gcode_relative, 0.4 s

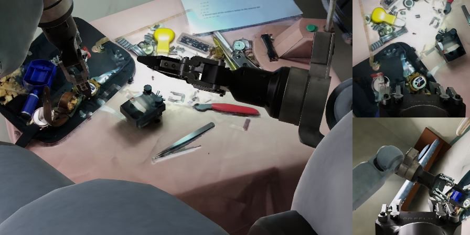R 484 94 201, 54 84 -3, 47 -33 -82, 56. L 614 174 33, 1 -19 -98, -100 0 -1, 52. Camera -71 226 848, 57 -18 -80, -27 -96 2

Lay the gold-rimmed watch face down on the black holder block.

T1 G91 G1 X0.0 Y0.0 Z0.0 A0.0 B0.0 C0.0 S55.3
T2 G91 G1 X-0.3 Y-0.5 Z-6.8 A0.0 B0.1 C-0.2 S25.1
